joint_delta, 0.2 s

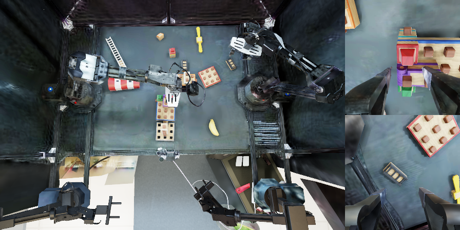R joints -55 -32 50 2 63 53, 163 -340 121, 11 11 -99, 31 94 13, 52. L joints -4 28 -18 0 81 -5, -42 -6 113, 0 2 -100, -100 2 0, 39. Camera -310 -5 1035, 19 -1 -98, -1 -100 1

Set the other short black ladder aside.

R480511518501487425501 L513455514505522503499
